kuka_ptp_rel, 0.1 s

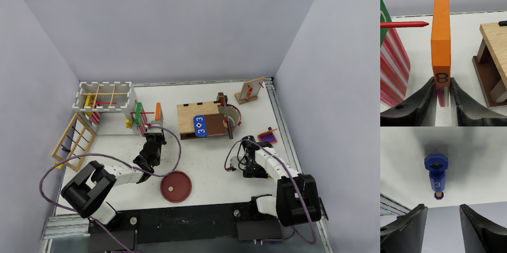R joints 5 77 37 -55 17 -72, 169 -372 52, -3 -29 -96, 98 -20 3, 41. L joints -42 95 33 57 -38 -3, 378 100 154, 100 -7 -7, -7 -100 -1, 14. Camera -99 -21 995, 49 -3 -87, -7 -100 -1

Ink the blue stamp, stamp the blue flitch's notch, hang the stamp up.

R: PTP_REL {A1 -0.14, A2 0.06, A3 0.02, A4 0.05, A5 -0.11, A6 -0.18}
R: GRIP(42.1)
L: GRIP(0.0)
